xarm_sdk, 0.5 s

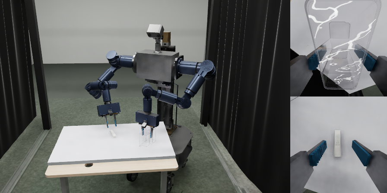R 488 -180 75, 31 36 -88, 76 -65 0, 55. L 498 113 74, 2 0 -100, -11 -99 0, 61. Base. Camera 1896 781 918, -84 -41 -34, -44 90 0
right.set_servo_cartesian([487.6, -179.6, 74.7, -180.0, -28.1, 49.4])
right.set_gripper_position(508)
left.set_servo_cartesian([498.0, 113.2, 73.5, -179.9, -1.0, -6.2])
left.set_gripper_position(559)
base.move(0.0, 0.0, 0.0)

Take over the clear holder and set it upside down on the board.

right.set_servo_cartesian([488.9, -176.9, 69.9, -179.7, -28.2, 49.1])
right.set_gripper_position(497)
left.set_servo_cartesian([497.4, 113.2, 73.4, -179.9, -0.8, -6.2])
left.set_gripper_position(850)
